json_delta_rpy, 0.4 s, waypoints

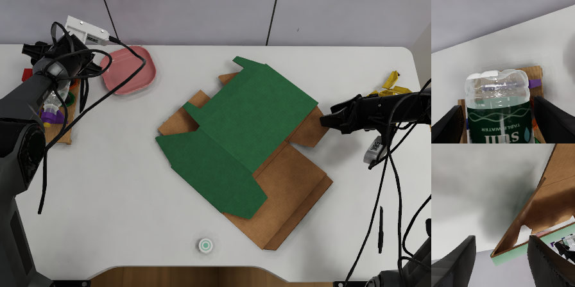R 396 -270 73, 24 68 -69, -68 63 38, 50. L 528 356 88, 45 44 -78, -2 -87 -50, 70. Camera -5 2 856, 39 -1 -92, 0 -100 1

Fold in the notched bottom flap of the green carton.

{"right": {"position": {"x": 0.0, "y": -0.1, "z": -0.1}, "rotation": {"roll": 0.0, "pitch": 0.1, "yaw": 0.0}}, "left": {"position": {"x": -15.9, "y": -20.5, "z": 32.7}, "rotation": {"roll": -0.8, "pitch": -1.1, "yaw": -1.2}, "grip": 0.29}}
